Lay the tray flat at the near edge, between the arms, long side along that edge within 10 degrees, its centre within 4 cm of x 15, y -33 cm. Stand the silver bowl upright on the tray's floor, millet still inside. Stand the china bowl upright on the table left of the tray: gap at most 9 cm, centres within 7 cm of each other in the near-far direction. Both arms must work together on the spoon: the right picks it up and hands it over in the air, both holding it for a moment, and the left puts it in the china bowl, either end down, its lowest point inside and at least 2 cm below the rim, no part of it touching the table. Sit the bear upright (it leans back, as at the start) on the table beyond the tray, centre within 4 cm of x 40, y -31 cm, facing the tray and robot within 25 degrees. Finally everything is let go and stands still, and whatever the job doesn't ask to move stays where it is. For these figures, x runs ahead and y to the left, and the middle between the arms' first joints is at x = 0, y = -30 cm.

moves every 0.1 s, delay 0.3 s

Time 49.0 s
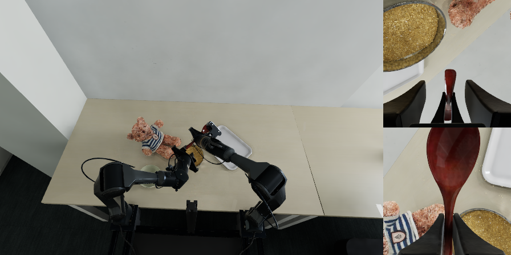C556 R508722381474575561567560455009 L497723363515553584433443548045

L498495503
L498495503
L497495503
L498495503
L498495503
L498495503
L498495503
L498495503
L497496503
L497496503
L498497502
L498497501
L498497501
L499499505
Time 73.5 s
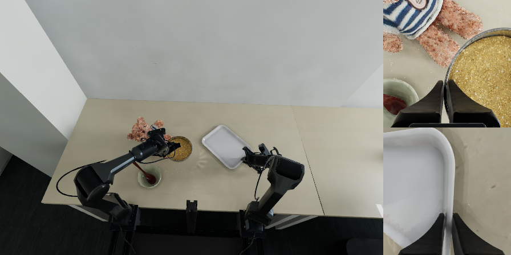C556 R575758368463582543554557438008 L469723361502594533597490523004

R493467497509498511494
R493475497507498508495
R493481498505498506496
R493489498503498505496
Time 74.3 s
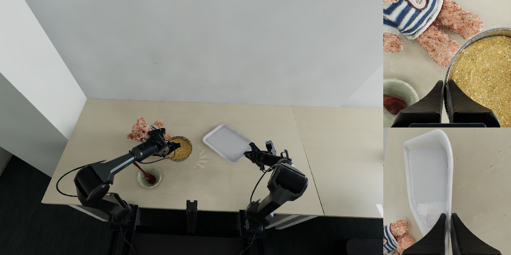C556 R574742368452568555544573448005 L469723361502594533597490523004

R494497498
R495497498
R494497498
R495497498
R495497498
R494497498
R494497498
R494497498
R494497498
R494497498
R495497499
R496498500
R498499500
hold
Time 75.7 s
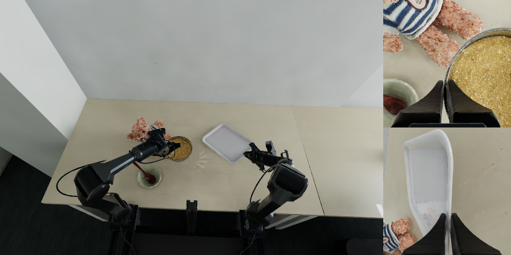C556 R574741368451568555544573448005 L469722361502594533597490523004

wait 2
R495497495501497501496
R491495490501494502496
R482490478502488502496
R475488468502483502496
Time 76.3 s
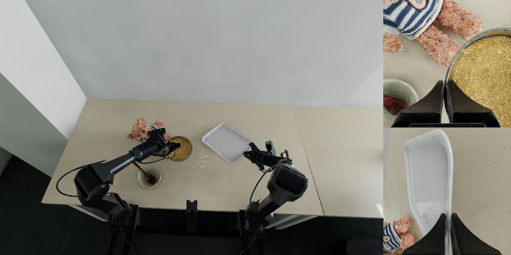C556 R573741368450567555543574449005 L469722361502594533597490523004

R465488457502478501496
R459490451502474500496
R456496448501473499496
R454501447500473499496
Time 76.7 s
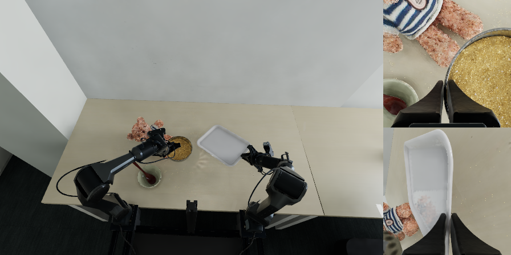C556 R567737362443564551547577456005 L469722361502594533597490523004

R456507448499472499496
R459511449499472498496
R468516454498473497496
R474518458498474497496
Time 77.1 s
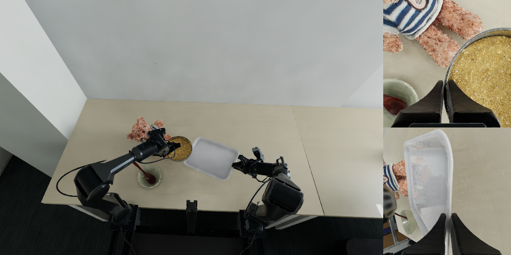C556 R553735347431564534557577472005 L469722361502594533597490523004

R484523468498479495496
R491529476498484494496
R498536486499491492496
R503540493499495490496
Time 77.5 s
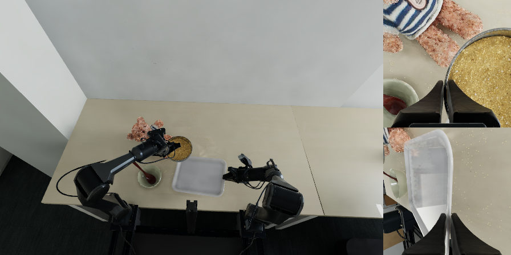C556 R541739333425565512564576490005 L469722361502594533597490523004

R504540497499499490496
R506542499499500489496
R509541498499500488495
R510537498500500488495
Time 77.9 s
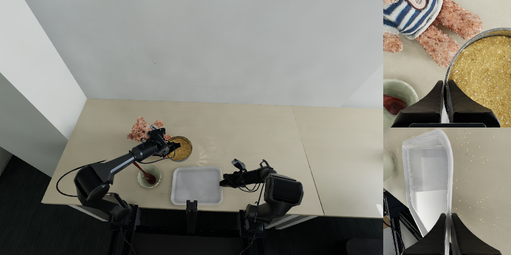C556 R538747329428569503569573496005 L469722361502594533597490523004

R511529498499500490495
R511523497499500491495
R511518497499499492495
R511516497499499492495
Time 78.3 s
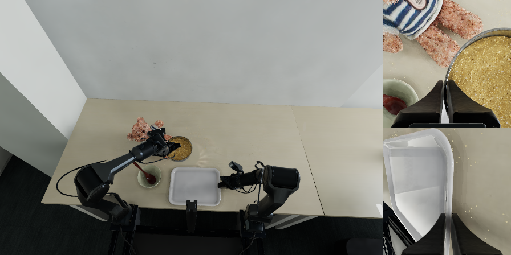C556 R538756329431572503572570496006 L469722361502594533597490523004

R511514497499499492495
R511514496499499492495
R510514496499500492495
R510513496499499492495
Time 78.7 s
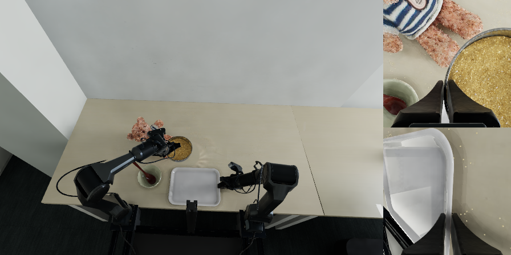C556 R538757329431572503572569496006 L469722361502594533597490523004

R510513496499499493495
R511513497499499493495
R511513497499499493495
R511513496499499493495
R510513496499499493495
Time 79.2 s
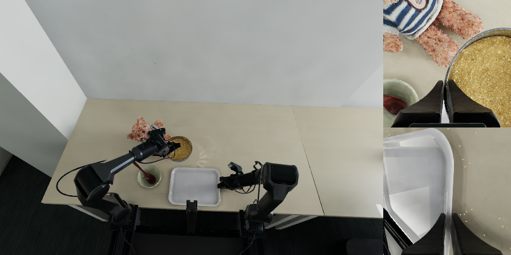C556 R538758329432573503573569496006 L469722361502594533597490523004

R510513496499499493495
R510513496499499493495
R511513496499499493495
R511513496499499493495
R510513496499499493495
R510513496499499493495
R510513496499499493495
R511513496499499493495
R511513496499499493495
R509511496499499493495
R509511496499499494495
R509511497499499494495
R510511497499500494495
R509510496499499494495
R509510496499499494514 L504504495500503500496
R508510496499499494505 L508508490500505500496
R506508496499499494511 L518517479500512501496
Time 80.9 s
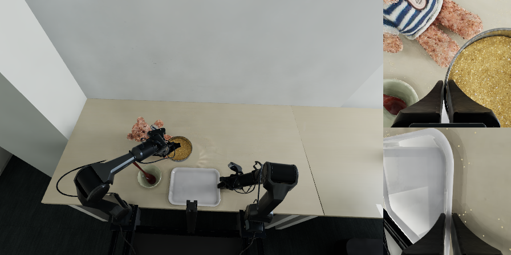C556 R538758329432573503573568496006 L469722361502594533597490523004

R501503495498499498506 L526525467499518501496
R500501495498499498511 L534532458499523502496
R499501495498499498507 L537535453499526502496
R503496495 L536537455499526502496
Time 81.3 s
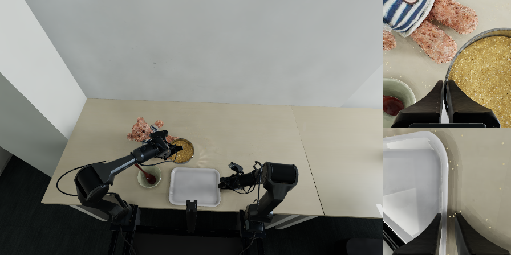C556 R540760330435576504576565496016 L473725358504594533598490516004

R507492496 L534539457499525502496
R517481499502500496500 L524538467499520502496
R525471504506501494500 L517537475499515502496
R538461511513504488500 L507531485499508502496
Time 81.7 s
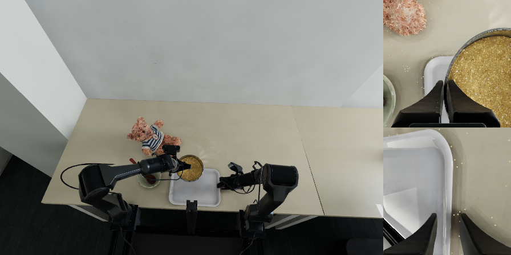C556 R539758329436576503576565495025 L484735343512594531599491488004

R547456515519507483500 L501526492499504502496
R556452520524511476500 L498519495
R560450523527513472500 L497514496
R563448525528516470500 L496510496
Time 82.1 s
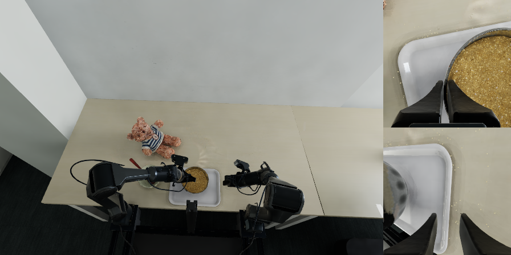C556 R548748331442580514581559499025 L490745337516595528596492473004

R564446525528517469500 L495508496
R561448523526517471500 L494507495
R558450522524516473500 L494507495
R546460518519513478500 L494507495
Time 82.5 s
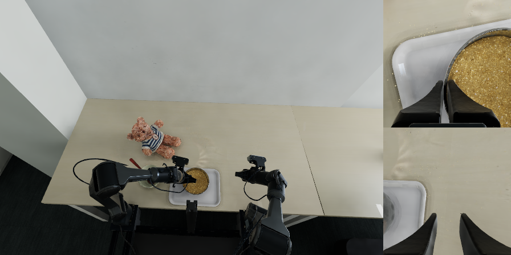C556 R565732337471584545595532501025 L491748337517594529596491472004

R536468514514510483500 L494507495
R523479509509507490500 L494507495
R514486506506504494500 L494507495
R510490504504503496500 L494507496
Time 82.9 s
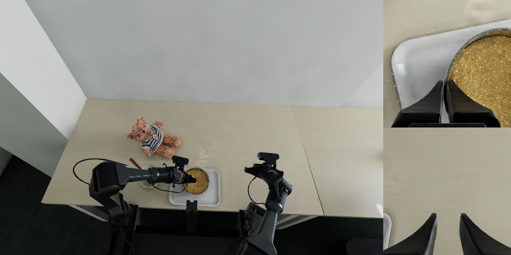C556 R580719342500576566599506492025 L491748337517594529596491472004

R508492504503503497500 L494506496
R508492504503502497500 L494505497
R508492504503502497500 L494505497
R507492504503502497500 L494505497
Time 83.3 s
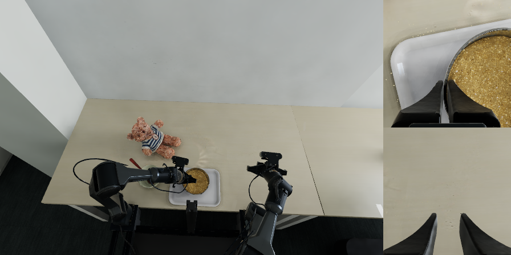C556 R583716343506573568599502489025 L491748336518594528596490472004

R506492505503502497500 L494505497
R506492505503502498500 L494505497
R507492504503502497500 L494505497
R507492504503502497500 L494505497
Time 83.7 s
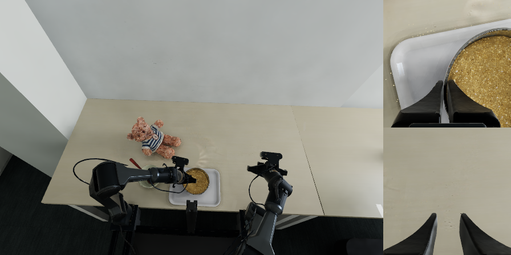C556 R583716343506573568599502489025 L491748336518594528596490473004

R506493504503502498500 L494505497
R507493504503502497500 L494504497
R507493504503502497500 L494504498
R506492504503502498500 L494504498
R507493504503502498500 L494504498
R506493504502502498500 L494504498
R506493504502501497500 L494504497
R506493504502501498500 L495504498
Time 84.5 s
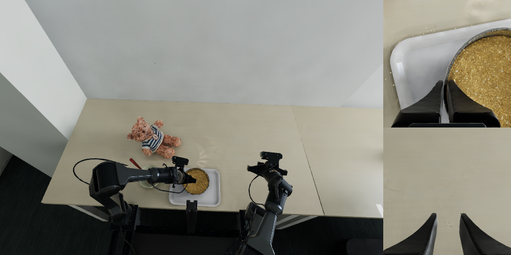C556 R583716343507573568599502488025 L491748336518594528596490473004

R506493504502502497500 L495504498
R505493504502501498500 L496503498
R506493504502502498500 L496503498
R506493504503502497500 L496503498
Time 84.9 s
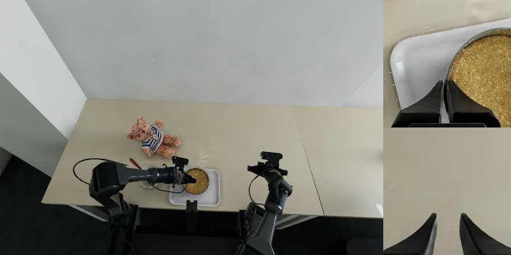C556 R583716343507573568599502489025 L491748336518594528596490473004

R506493504503501498500 L496503498
R507493504503502498500 L496503498
R506493504502501497500 L496503498
R505494503502501498500 L496503498
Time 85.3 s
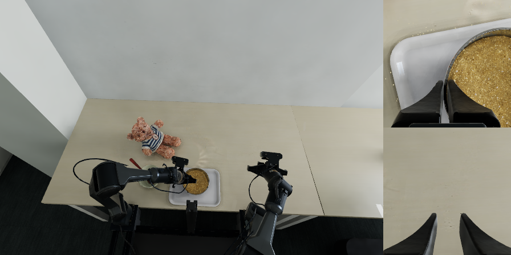C556 R583716343507573568599502488025 L491748336518594528596490473004

R506494503502502498500 L496503498
R505494504502502498500 L497503499500501502528
R505494504502502498500 L497503499500501502528
R506494504502502498500 L498501500500500501520
R507493504502502497500 L501498502
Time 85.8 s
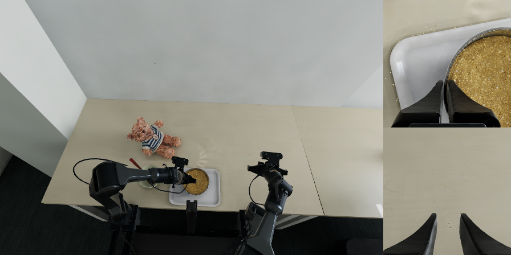C556 R584716343507572569599502489025 L491748336518594528596490472008

R507493504502501497500 L502497503
R507493504502501497500 L502497503
R506493504503501497500 L502497504
R506493504503502498500 L502496503
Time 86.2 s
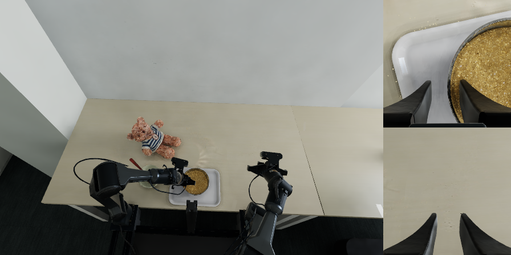C556 R583716343507573568599502488025 L490750335516595527595492470031

R506493504503502498500 L501495503
R506493504502502498500 L500488503
R506493504502502498500 L499481502
R506493504503502498500 L494471511502499501515
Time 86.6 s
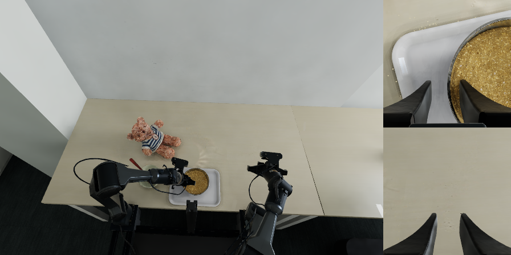C556 R583716343507573568599501489025 L490750335516595527595493470031

R506493504503502498500 L491462520503500502515
R506493504502502498500 L483460540506503506519
R506493504502502498500 L475462556507505509512
R506493504502502498500 L468467569509507513517
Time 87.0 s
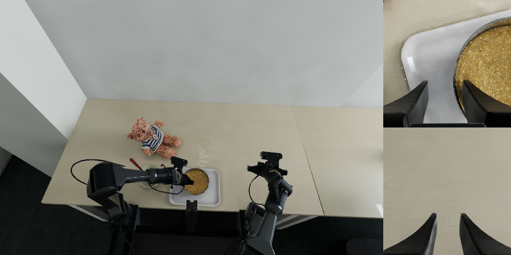C556 R583716343507573568599501489025 L487746335513595528595497468041

R507493504503502498500 L464470576510508515512
R507493504503502497500 L462473580510509516510
R506493504502501497500 L460476582509510516505
R506493504502501498500 L459477582509510516500
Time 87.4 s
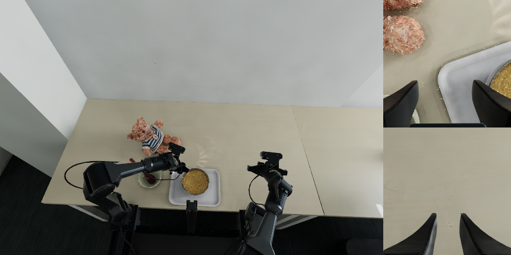C556 R583716343507573568599502488025 L479736352503594534591511461064

R506493504502501497500 L458478582509510516500
R506493504502501498500 L459480576508508515500
R505494504502502498500 L460483570507507513500
R506494504502502498500 L468486554506505510500
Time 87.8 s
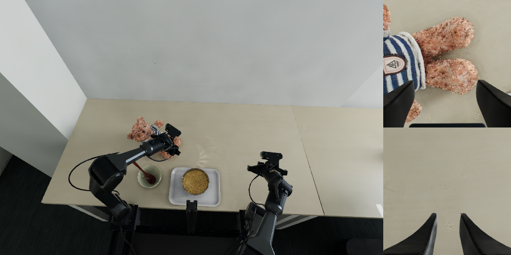C556 R583716343507572569599502488025 L468731377491590542581531451071

R506494504502502498500 L476489541505504507500
R506493504502502498500 L487490527504501503500
R506493504502502498500 L495490518504500500500
R506493504502502498500 L498490512504499498500
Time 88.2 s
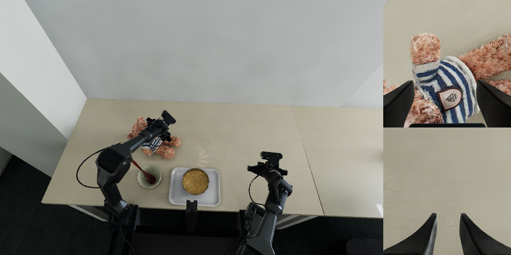C556 R583716343507573568599502488025 L456729396482586547570545445071

R506493504502501497500 L498490510504498497500
R506493504502501497500 L498490510504498497500
R506493504502501497500 L498490510504497497500
R506493504503501497500 L499490509504497497500
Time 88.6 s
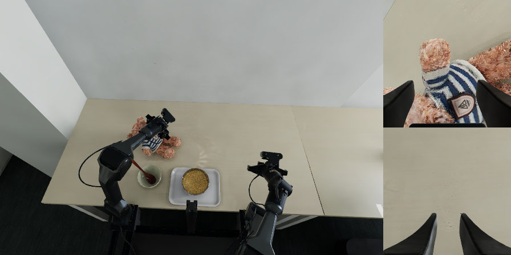C556 R583716343507573568599502488025 L455729399480586548567547443071

R506493504503501497500 L498490509504497497500
R506493504502501497500 L498491509504497497500
R506493504502501498500 L498491509504497497500
R506493504503502498500 L499491509504497497500
R505493504502501498500 L498491509504497497500
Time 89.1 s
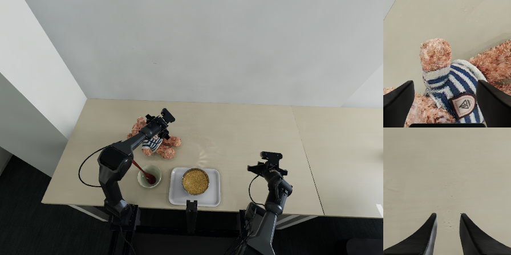C556 R583716343507573568599502488025 L455729399480586548567548442071

R505494504502501498500 L498491509504497497500
R505494504502502498500 L499491509504497497500
R505494504502502498500 L499491509504497497500
R506493504502502498500 L498491509504497497500
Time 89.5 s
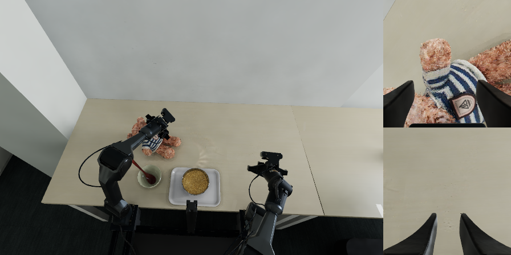C556 R584716343507573568599501489025 L455729399480586548567548442071

R507493504503502498500 L498491509504497497500
R507493504503501497500 L498491509504497497500
R506493504503501498500 L498491509504497497500
R505494504502501498500 L498491509504497497500
R505494504502502498500 L499492508504498497500
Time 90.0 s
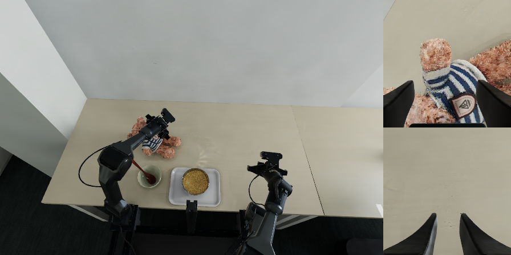C556 R583716343507573568599502488025 L455729399480586548567548442071

R505494503502502498500 L500493506503499498500
R506494503502502498500 L500496503
R506494504502502498500 L500496502
R506494504502502498500 L500496502
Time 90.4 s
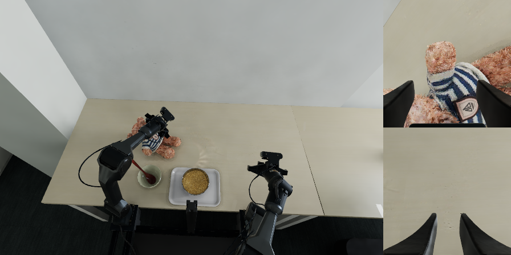C556 R583716343507572569599502489025 L455727401481585549568548445071

R506494504502502498500 L500497502
R506494504502501497500 L500499504
R506494504502501497500 L500502506
R507494504502501497500 L500507510
R507494504502502497500 L499513514
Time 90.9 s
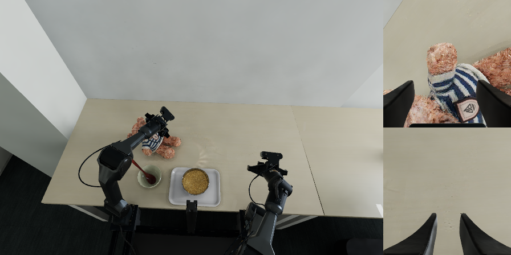C556 R583716343507572569599502488025 L455727401481585550569548445071

R506494504502502498500 L499517517
R506494504502502498500 L498519519
R507493504502502498500 L498518517
R506493504502502498500 L498516515
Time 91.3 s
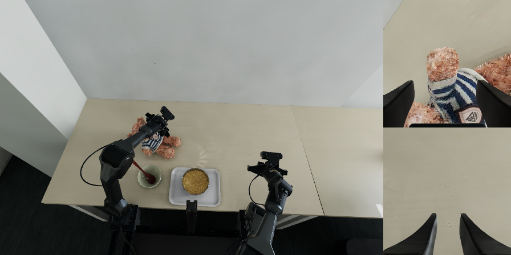C556 R583716343507573569599502488025 L455730404481585550569548445071

R506493504502501498500 L498511511
R506494504502501498500 L498507508
R506494504502501498500 L499503505
R505494504502501498500 L500501503
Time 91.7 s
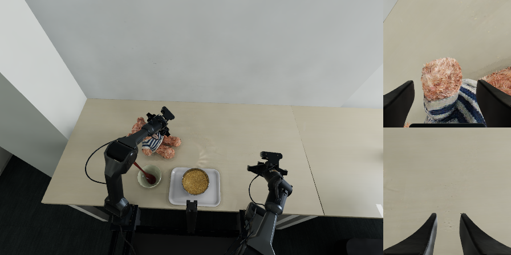C556 R583716343507573568599502488025 L454736409481585550569548445071

R505494503502502498500 L500500502501499499460
R505494503502502498500 L500499502501499499460
R506494503502502498500 L500499502500499500460
R506494504502501498500 L500500501500500500461
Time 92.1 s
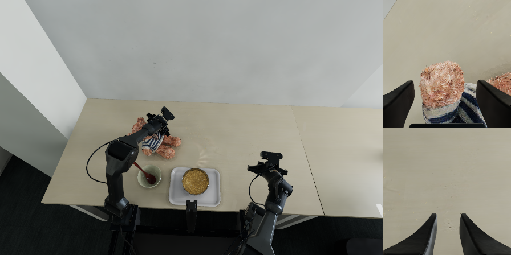C556 R584716343507572569599501489025 L454738410481585550569548445065

R506494504502501498500 L500500501500500500464
R505494504502501498500 L500500500500500500464
R505494503502502498500 L500500500500500500464
R505494503502502498500 L500497500
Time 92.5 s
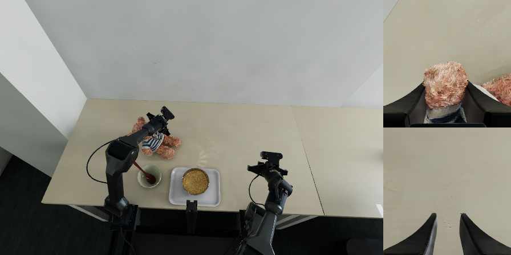C556 R584716343507572569599501488025 L454738411481584550569548446036

R506495503502502498500 L500494500
R506494503502501498500 L500487500
R506494503502501498500 L500480500
R505494503502501498500 L500474499
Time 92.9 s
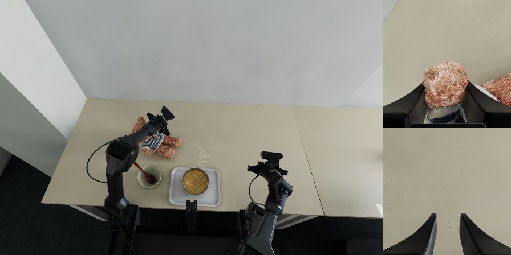C556 R584716343507572569599502488025 L454738411481584550569548446036

R504495503 L500470499
R504495503 L500472499
R505495503 L500477499
R505495503502502498500 L500484498
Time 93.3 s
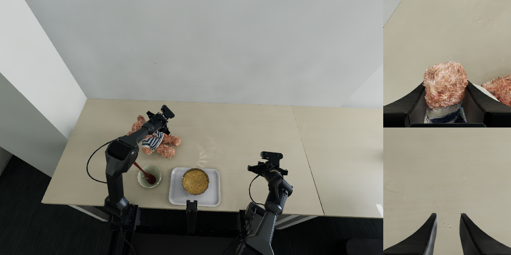C556 R584716343507572569599501489025 L454735411481585550569548445036

R505495503501502498500 L500488498
R505495503502502498500 L500490498
R506494503502502498500 L500490499
R506494504502501497500 L500490499
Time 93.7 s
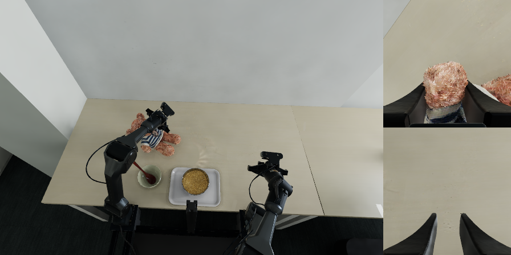C556 R584716343507572569599502489025 L454730411481585550568548445036

R506494504502501497500 L500490499
R506494504502502498500 L500490499
R506494504502502498500 L500490499
R506494504502502497500 L500491499
R506494504502501497500 L500494499
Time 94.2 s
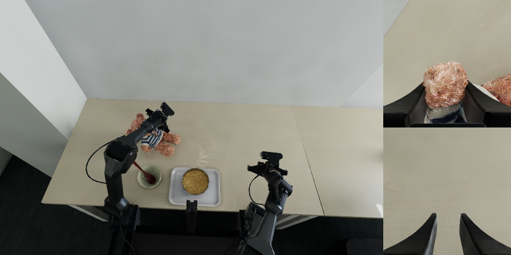C556 R583716343507572569599502488025 L454730411481585549568548445036

R507494504502501497500 L500498500
R507493504503502498500
R506493504503502498500
R506494504502502498500
